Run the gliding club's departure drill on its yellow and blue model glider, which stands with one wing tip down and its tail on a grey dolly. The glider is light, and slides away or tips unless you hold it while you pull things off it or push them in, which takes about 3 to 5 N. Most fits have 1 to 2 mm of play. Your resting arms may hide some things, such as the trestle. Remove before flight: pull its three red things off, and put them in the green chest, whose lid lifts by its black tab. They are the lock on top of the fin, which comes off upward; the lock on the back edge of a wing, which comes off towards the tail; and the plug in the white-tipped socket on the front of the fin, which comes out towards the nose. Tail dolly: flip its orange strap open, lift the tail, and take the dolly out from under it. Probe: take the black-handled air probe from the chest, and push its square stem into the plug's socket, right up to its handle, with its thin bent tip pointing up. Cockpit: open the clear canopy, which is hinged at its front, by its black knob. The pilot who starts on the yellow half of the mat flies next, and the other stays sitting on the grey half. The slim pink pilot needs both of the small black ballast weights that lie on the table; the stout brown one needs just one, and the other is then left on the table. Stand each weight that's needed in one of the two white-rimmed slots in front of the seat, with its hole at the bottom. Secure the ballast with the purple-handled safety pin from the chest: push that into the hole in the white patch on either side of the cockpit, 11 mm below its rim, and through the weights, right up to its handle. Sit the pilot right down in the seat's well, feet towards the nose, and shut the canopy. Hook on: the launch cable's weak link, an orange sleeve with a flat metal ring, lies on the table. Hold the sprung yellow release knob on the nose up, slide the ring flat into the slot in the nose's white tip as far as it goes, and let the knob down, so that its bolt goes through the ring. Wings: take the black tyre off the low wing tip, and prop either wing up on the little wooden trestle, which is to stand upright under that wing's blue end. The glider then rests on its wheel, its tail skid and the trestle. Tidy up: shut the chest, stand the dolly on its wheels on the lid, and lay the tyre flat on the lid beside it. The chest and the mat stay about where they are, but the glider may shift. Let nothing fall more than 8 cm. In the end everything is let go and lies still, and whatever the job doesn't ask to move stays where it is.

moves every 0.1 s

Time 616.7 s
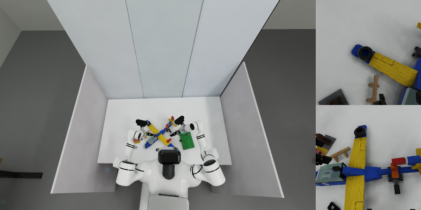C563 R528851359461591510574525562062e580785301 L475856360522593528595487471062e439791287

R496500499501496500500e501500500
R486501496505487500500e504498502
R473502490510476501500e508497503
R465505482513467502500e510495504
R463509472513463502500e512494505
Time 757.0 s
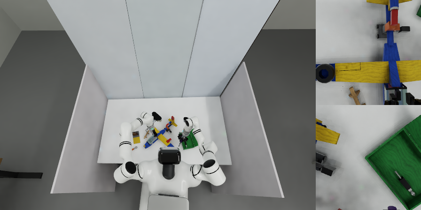C563 R545858344487598483588503452012e577780310 L487857357512598487566482427023e445752331

R487479478492518499490e497502497
R489480479493517499490e497503497
R491481481494516499490e497503497
R493482482494514498490e497502497
R495484484494512498490e497501499
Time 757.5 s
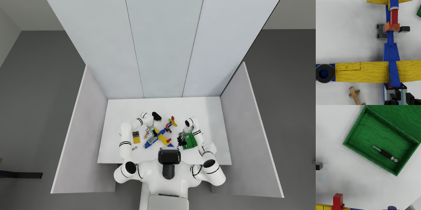C563 R541848334485596475568492427012e576781309 L487857357512598487566482427023e445752331

R496486486496510498490e497501498
R497489489497508498490e498502498
R497493491497506499490e498501499
R498496495499503500490e499501499
R498498498e499501499
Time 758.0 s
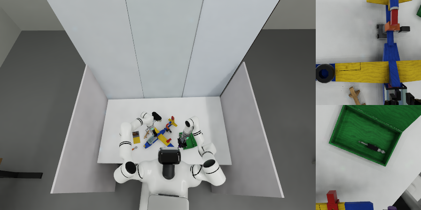C563 R541844330484595473559487420012e575781308 L487857357512598487566482427023e445752331

R498499499
hold
hold
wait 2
R498500501e499499501
R495502502500501499490e498499502
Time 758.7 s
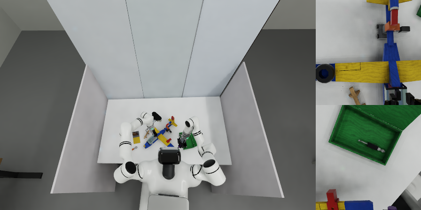C563 R540844329484595473559487420012e575781308 L487857357512598487566482427023e445752331

R490504503501502498490e497498503
R484506503502502498490e496498504
R480508503503503497490e495497504
R477510503503504497490e494497506
R474511501503505497490e493496506
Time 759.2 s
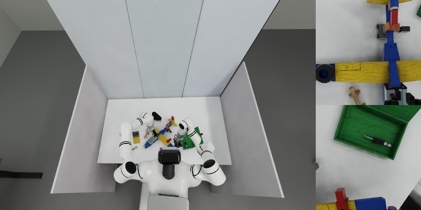C563 R531848331488597478551487415012e573780311 L487857357512598487566482427023e445752331

R473513500504506496490e492495507
R472514497504506496490e491495507
R472516495504507497490e490495507
R473517493504508497490e490494507
R476519491504508497490e489494508
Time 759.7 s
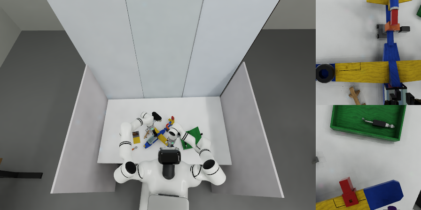C563 R518857328493599486536489407012e568778314 L487857357512598487566482427023e445752331

R478520490504508497490e489493507
R482520489504509497490e489493507
R485520488504509497490e489493506
R490520489503509497490e490494506
R493519490503509498490e491494505
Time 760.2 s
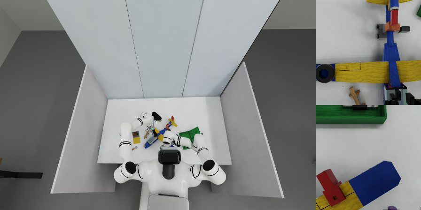C563 R511868322497600493517494402012e563774317 L487857357512598487566482427023e445752331

R496519492503509498490e492494505
R499517493503508498490e492495504
R501515495503507499490e493495504
R501513496503506499490e494496503
R502510499502505499490e494497502
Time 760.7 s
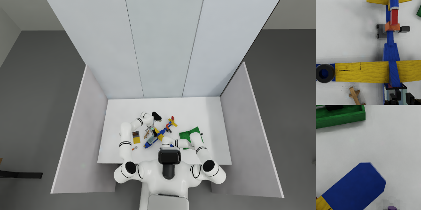C563 R511876319500600498502498400012e560772319 L487857357512598487566482427023e445752331

R502507500502503499490e496497502
R501505500e498498501
R500502500e499499500
hold
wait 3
R500502500
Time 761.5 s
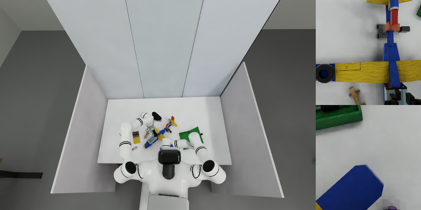C563 R512877319500600500500500400012e558772319 L487857357512598487566482427023e445752331

R500503500
R500503500
R499504500
R499504499
R500504498
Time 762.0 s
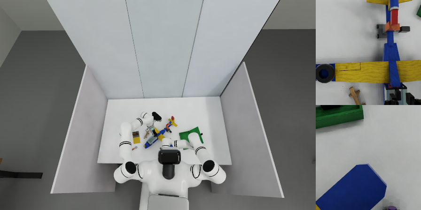C563 R512879319500600500500500400012e558772319 L487857357512598487566482427023e445752331

R500504499
R500504500
R500502499
R500502499
R500503500
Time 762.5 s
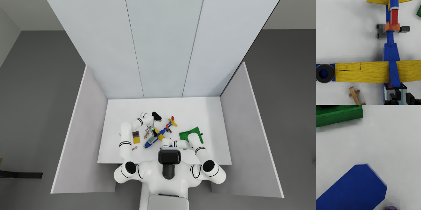C563 R512880319500600500500500400012e557772318 L487857357512598487566482427023e445752331

R500504499
R500503499
R500502499
hold
R500501500500500500514
